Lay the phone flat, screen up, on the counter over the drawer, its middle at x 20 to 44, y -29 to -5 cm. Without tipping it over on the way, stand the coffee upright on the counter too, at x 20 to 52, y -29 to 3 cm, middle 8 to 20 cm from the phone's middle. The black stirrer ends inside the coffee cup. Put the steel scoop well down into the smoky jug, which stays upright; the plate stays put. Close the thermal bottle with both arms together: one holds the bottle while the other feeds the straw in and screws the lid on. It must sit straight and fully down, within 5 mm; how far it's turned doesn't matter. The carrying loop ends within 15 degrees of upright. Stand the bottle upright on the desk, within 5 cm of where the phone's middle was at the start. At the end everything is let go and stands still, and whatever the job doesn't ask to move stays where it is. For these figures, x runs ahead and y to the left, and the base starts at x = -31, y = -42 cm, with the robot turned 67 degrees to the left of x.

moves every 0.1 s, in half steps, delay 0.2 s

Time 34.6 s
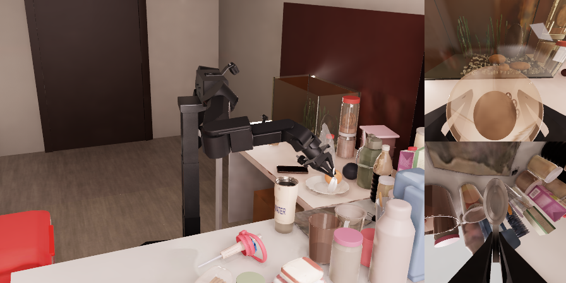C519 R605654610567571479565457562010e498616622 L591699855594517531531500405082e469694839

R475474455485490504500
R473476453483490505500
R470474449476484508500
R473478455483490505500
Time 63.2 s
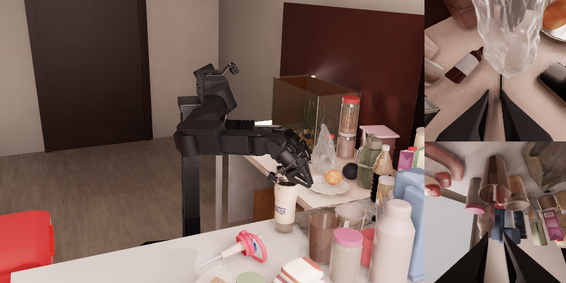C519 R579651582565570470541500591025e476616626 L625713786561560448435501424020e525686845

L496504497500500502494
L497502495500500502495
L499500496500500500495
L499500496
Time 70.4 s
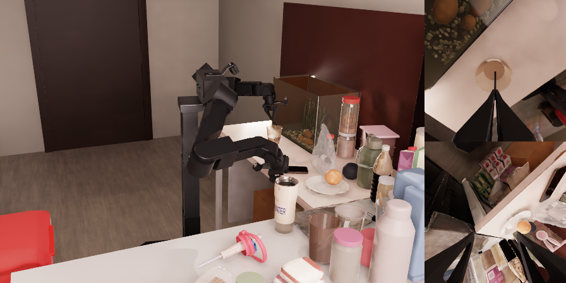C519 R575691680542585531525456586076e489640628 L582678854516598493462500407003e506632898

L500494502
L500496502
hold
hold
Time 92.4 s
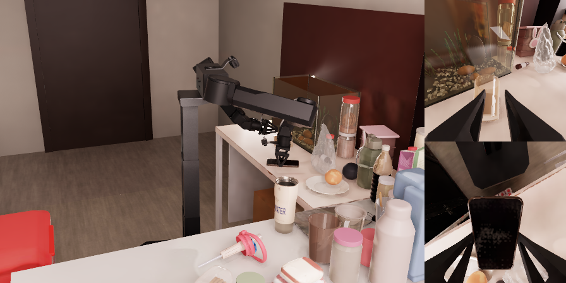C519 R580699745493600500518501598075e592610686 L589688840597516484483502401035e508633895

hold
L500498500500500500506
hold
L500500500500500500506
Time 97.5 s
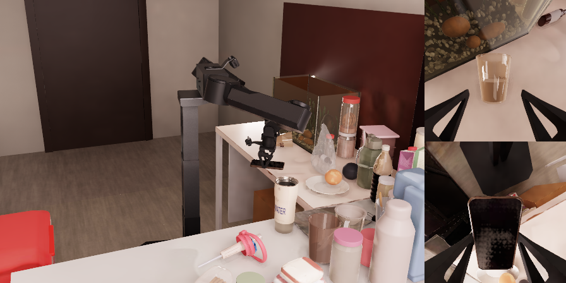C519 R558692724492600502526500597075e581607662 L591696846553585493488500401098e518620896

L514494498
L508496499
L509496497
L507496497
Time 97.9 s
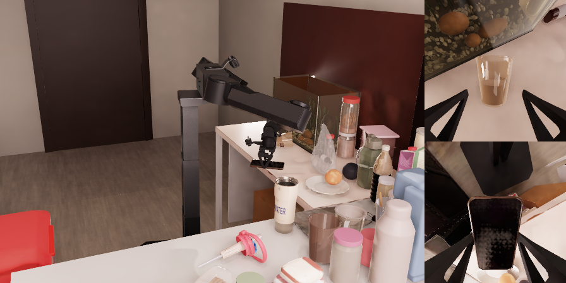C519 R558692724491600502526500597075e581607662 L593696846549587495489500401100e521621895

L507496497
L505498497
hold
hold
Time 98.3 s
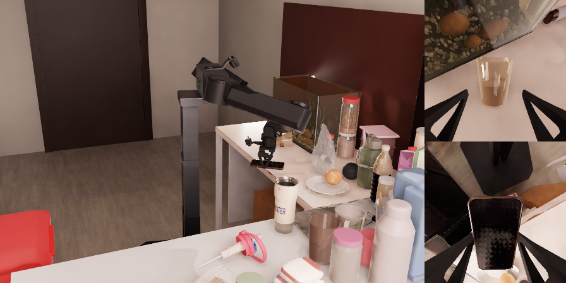C519 R558692724491600502526500597075e581607662 L594696845550587495489500401100e521621895

hold
hold
L504506501
L508514499
L514528498
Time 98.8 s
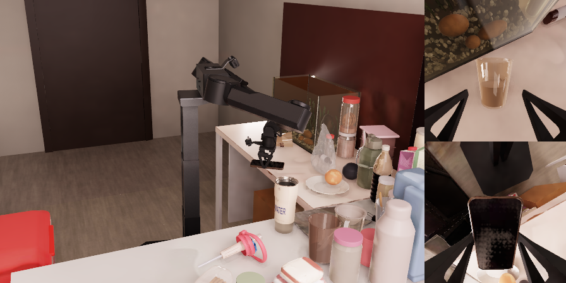C519 R558692724491600502526500597075e581607662 L594696845550587495489500401100e522621894

L519540497
L516544501500502502500
L508544503
L499544506
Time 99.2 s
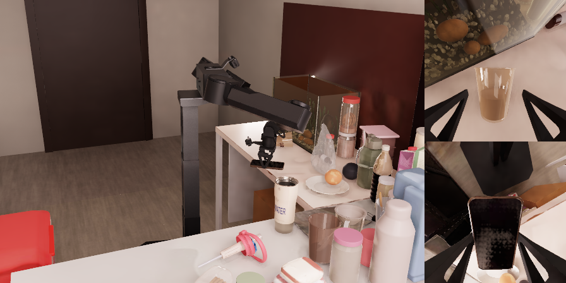C519 R558692724491600502526500597075e581607662 L600698845552585494489500401100e524623893

L492534501
L490530496
L490530498
L490532498
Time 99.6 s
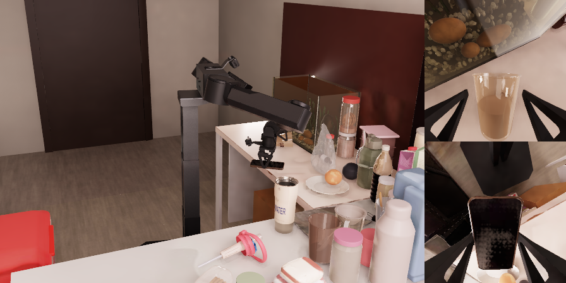C519 R558692724491600502526500597075e581607662 L603702846552585495489500401100e527625891

L490532498499502506500
L490532496499502506500
L490532500
L486528498
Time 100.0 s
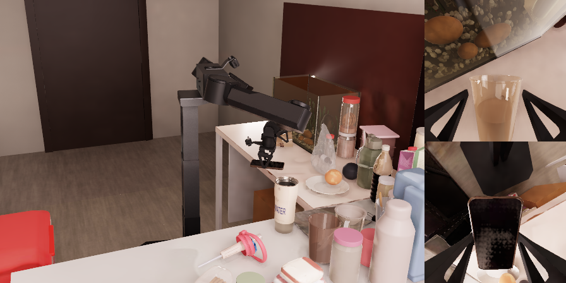C519 R558692724491600502526500597075e581607662 L604704845552585494488500401100e528626890

L484522497
L482520497499502504495
L482518497499502504495
L480520499501502504495
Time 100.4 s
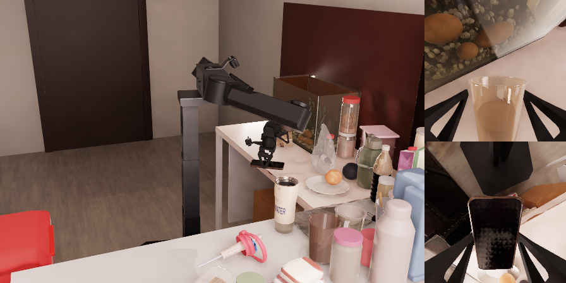C519 R558692724491600502526500597075e581607662 L605706846552585494489500401099e528627890

L486514500501500504495
L494504499500500502495
L500498498500502498495
L500498500500500500495
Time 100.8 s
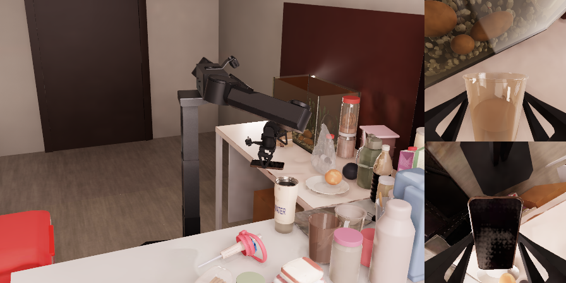C519 R558692724491600502526500597075e581607662 L603708845550586494488500401090e528628890

L498500500500500500495
L500498500500500500495
L498500500500500500495
L502498500500500498495
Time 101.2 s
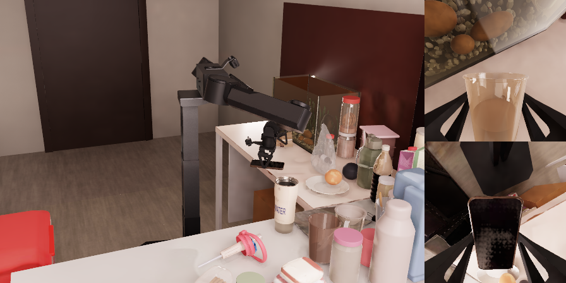C519 R558692724491600502526500597075e581607662 L603708845550586494488500401082e528628890

L498500498500500502495
L500498500500500500495
L500498498500500500495
L500498500500500500508
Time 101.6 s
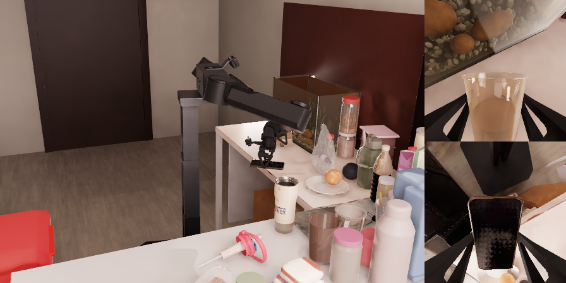C519 R558692724491600502526500597075e581607662 L603709845550586494488500401079e528628890

hold
hold
hold
L494498499
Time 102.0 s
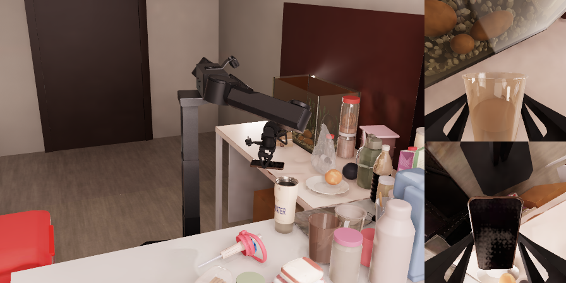C519 R558692724491600502526500597075e581607662 L603709845550586494488500401079e528628890

L488498498
L476500498
L466500497
L460500498
L459500506
L460500508
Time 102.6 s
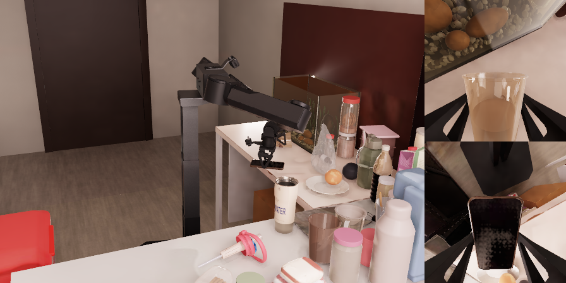C519 R558692724491600502526500597075e581607662 L600709843550586493488499401079e527629890

L461500506
L459500506
L461498506
L470500509
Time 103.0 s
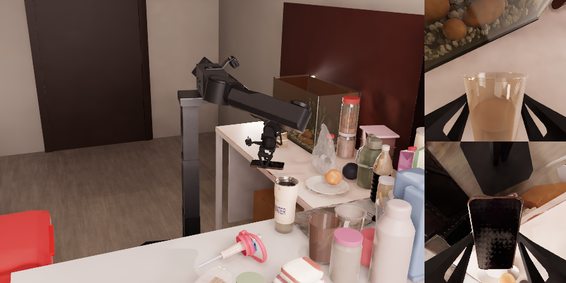C519 R558692724491600502526500597075e581607662 L594709842550586493488499401079e524628891

L482500509
L490498511
L490500511502500500522
L490500511502500500522
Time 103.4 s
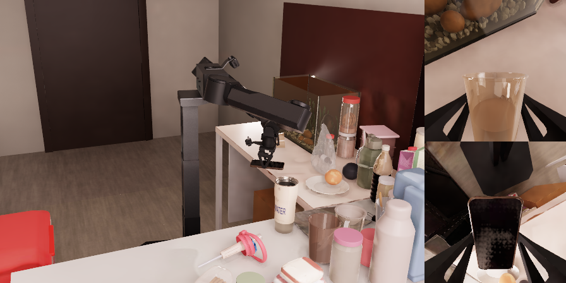C519 R558692724491600502526500597075e581607662 L591709841550586492488498401079e522628892

L490500513502500500513
L494498511
L497498508
hold
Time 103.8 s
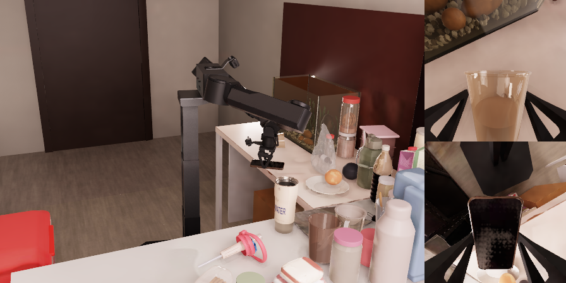C519 R558692724491600502526500597075e581607662 L590709843550586493488499401100e522628893

hold
L500496502501500508500
L498494502503500517500
L506486501504500525500
L521474497504500529500
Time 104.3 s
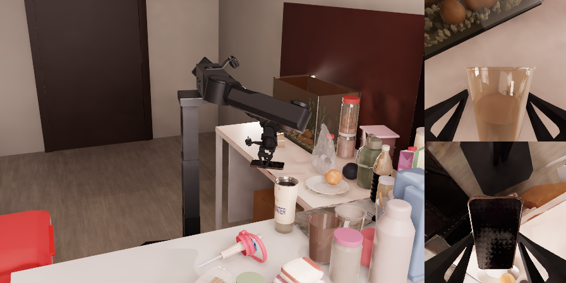C519 R558692724491600502526500597075e581607662 L587710843545589494488499401100e522627893

L529470495504500529500
L528478488503500531500e548492479
L526480488503500531500e548494477
L528478492504500529500
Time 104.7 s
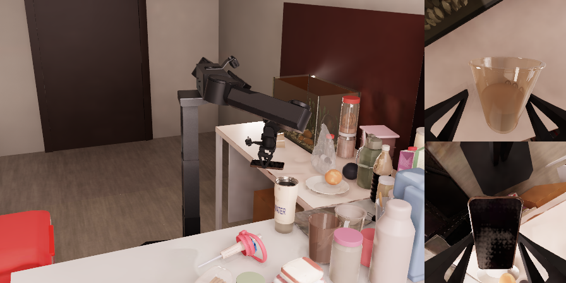C519 R558692724491600502526500597075e581607662 L584708845520598498488500401100e527623892

L537474494502500512500
L534484491
L514496490
L514494490
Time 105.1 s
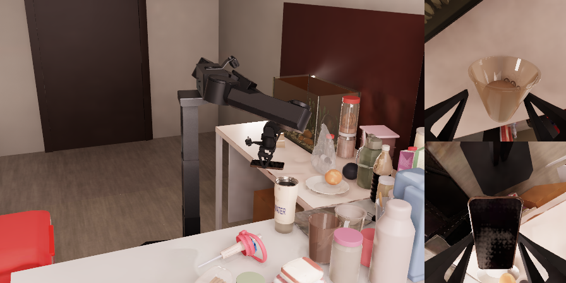C519 R558692724491600502526500597075e581607662 L586705845503600500488500401100e533622889

L514494488
L514494490
L514494490
L511494496
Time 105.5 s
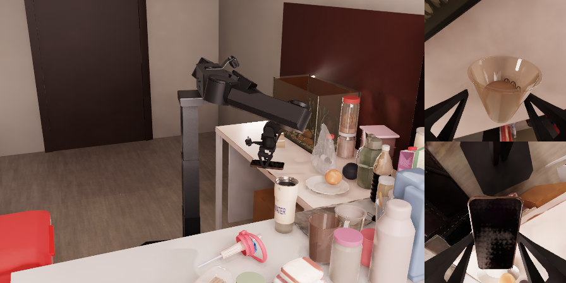C519 R558692724491600502526500597075e581607662 L586705844503600500488500401100e533622889

L506496499
L502496500
L500498498
hold
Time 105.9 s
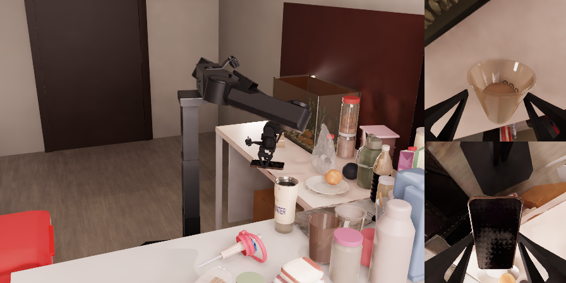C519 R558692724491600502526500597075e581607662 L588705844503600500488500401100e534622888

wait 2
L503508494
L505516493500498498500
L505520493
L498518498
L496520501
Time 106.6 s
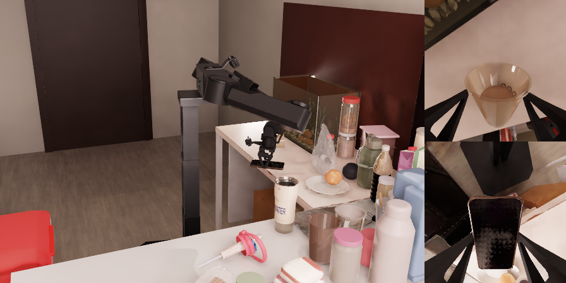C519 R558692724491600502526500597075e581607662 L590705842505600499488500401100e535623887

L494524501
L492526499500498502500
L490528496
L490524498
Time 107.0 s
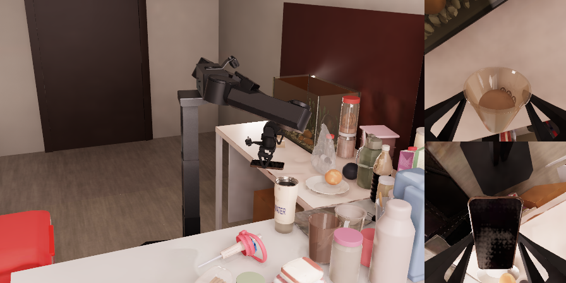C519 R558692724491600502526500597075e581607662 L591707842506600499489500401100e537624886

L490518498
L489514502
L489514502500498502495
L488514502500498502495
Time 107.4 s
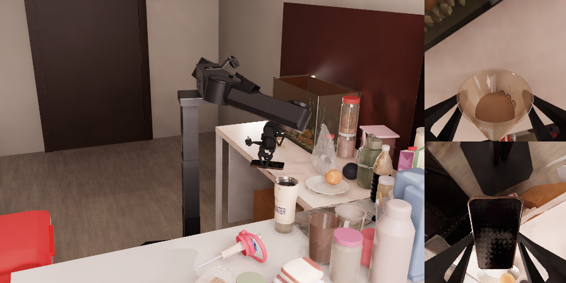C519 R558692724491600502526500597075e581607662 L592708841506600499489500401100e537625886

L488512502500498502494
L493506503500500502494
L498500502500500500494
L499500504500498500494
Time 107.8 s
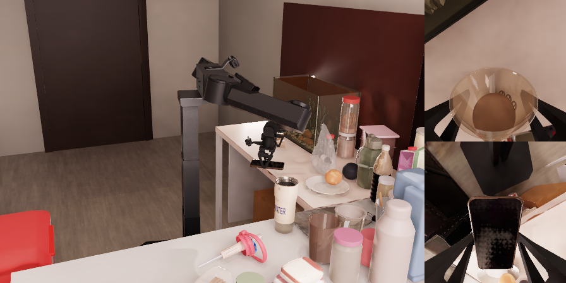C519 R558692724491600502526500597075e581607662 L590710841505600499489500401092e537626885

L498500502500500500494
L498500502500500500494
L498500502500500500494
L500500502500500500494
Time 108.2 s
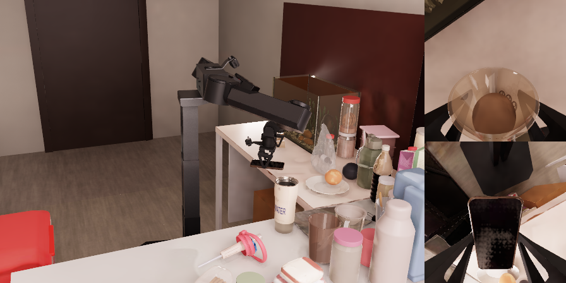C519 R558692724491600502526500597075e581607662 L590711841505600499489500401082e537626885

L500500502500500500494
L500500502500500500495
L500500502500500500507
hold
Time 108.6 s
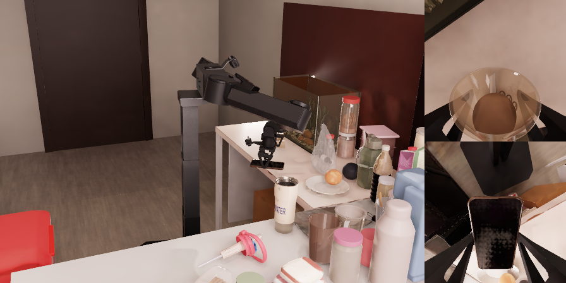C519 R558692724491600502526500597075e581607662 L590711841505600499489500401080e537626885

hold
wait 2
L498496502501500494500
L498492502500500490500
L490488498496500485500
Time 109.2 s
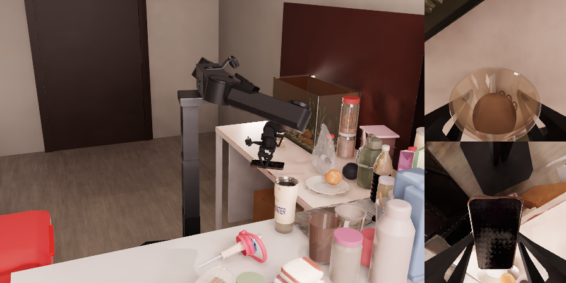C519 R558692724491600502526500597075e581607662 L590711841506600499489500401080e536626886

L486482502498500477500
L484476501498500475500
L486474498496502477500
L490472496496502475500
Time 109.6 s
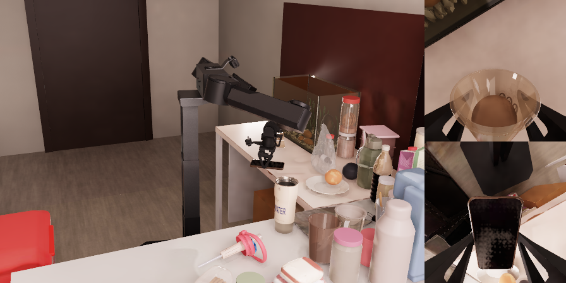C519 R558692724491600502526500597075e581607662 L590710841519598498490500401080e532627888

L490472498496502473500
L486472498496502475500
L486472500496500475500
L488472498496500475500
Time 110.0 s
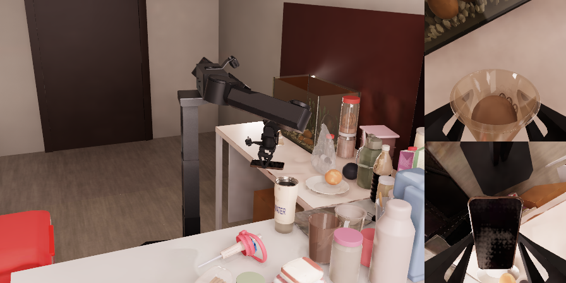C519 R558692724491600502526500597075e581607662 L588708841536593496489500401080e525627891

L486474498496502475500
L486474500496502475500
L486474502496500475500
L486476502498500475500
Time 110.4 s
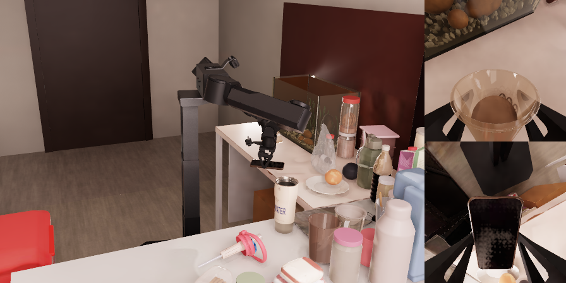C519 R558692724491600502526500597075e581607662 L586705841552585494489499401080e518628894

L486476500498500475500
L486478500496500475500e460506508
L484480501496502475500e460506508
L483482503498500475500
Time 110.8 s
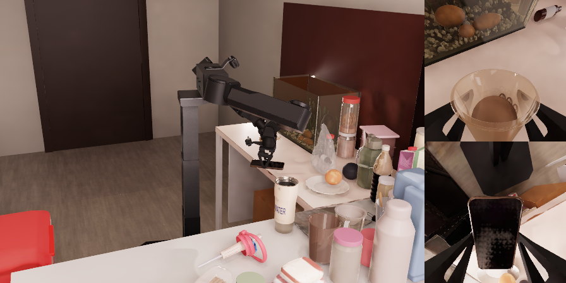C519 R558692724491600502526500597075e581607662 L584703842567574493490500401080e512629895

L483484505498500477500
L484486501498500477500
L483488505498500477500
L483490503498500477500
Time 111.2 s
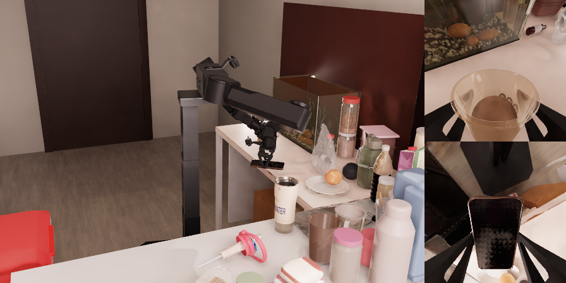C519 R558692724491600502526500597075e581607662 L581701842580560491489499401080e506631896

L482492509499498478500
L485492508499498478500
L486494512500500476500
L488496512500500476500
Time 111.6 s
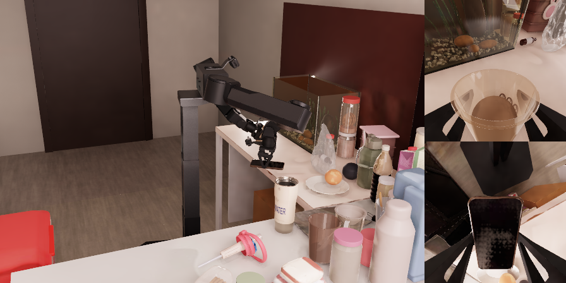C519 R558692724491600502526500597075e581607662 L578700841589544489489498401080e502634896

L488498514499498478500
L490500513499498478500
L491500509499498478500
L497502508500498488500
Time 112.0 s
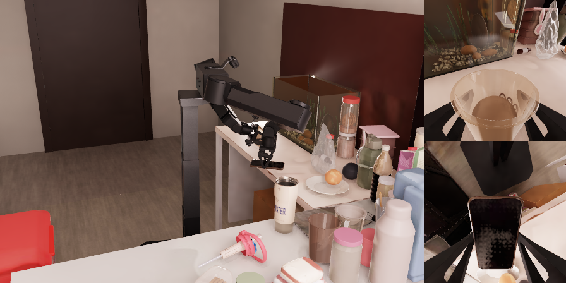C519 R558692724491600502526500597075e581607662 L574699842596527489489499401080e498636896

L498504500500498488500
L496502499499498480500
L497504495498500486500
L503504496
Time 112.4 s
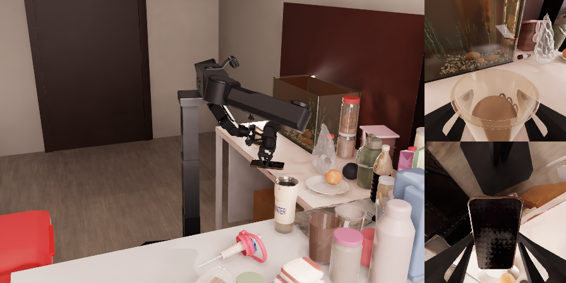C519 R558692724491600502526500597075e581607662 L572698844598514490490500401080e496638895

L505504497
L505504497
L505504497
L505504497
L503504496
L503502496
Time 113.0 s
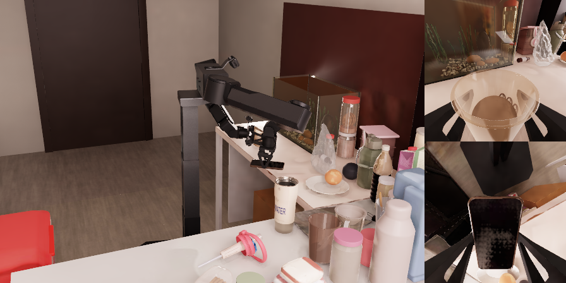C519 R558692724491600502526500597075e581607662 L572698844599509490490500401080e496640894

L500502498
L501496496498502500500
L498490498498502498500
L496476499499502494500
L492464499500502490500
L494454487498506488500
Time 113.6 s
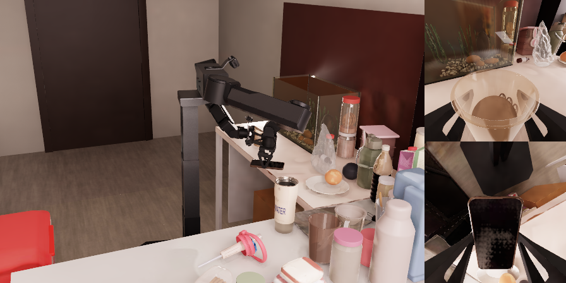C519 R558692724491600502526500597075e581607662 L572698844599509489489500401080e496640894

L497446479498508488500
L501450466498512489500
L502460450497514491500
L505470440499514496500
